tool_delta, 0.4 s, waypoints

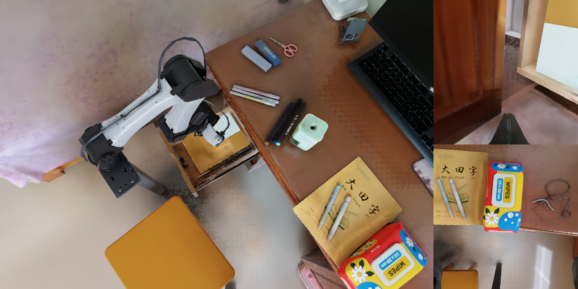R 320 455 -191, 41 86 31, 62 -1 -78, 98. L 5 990 377, 59 68 43, -56 73 -40, 0. Camera 786, 0 96 26, 100 0 0

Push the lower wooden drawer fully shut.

R500500500500500500501 L489577431449498497500
